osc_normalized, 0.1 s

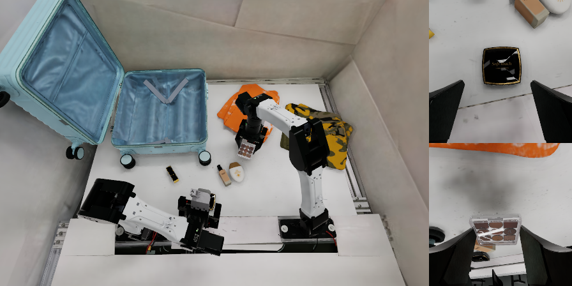R 327 -103 64, -1 0 -100, -40 -92 0, 62. L 74 87 64, 84 -18 -51, -22 -98 -2, 95. Camera -169 32 941, 51 0 -86, -1 -100 -1

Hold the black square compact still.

[0.000, 0.000, -0.005, 0.000, 0.000, 0.000, 0.02, 0.000, 0.000, 0.000, 0.000, 0.000, 0.000, -1.00]
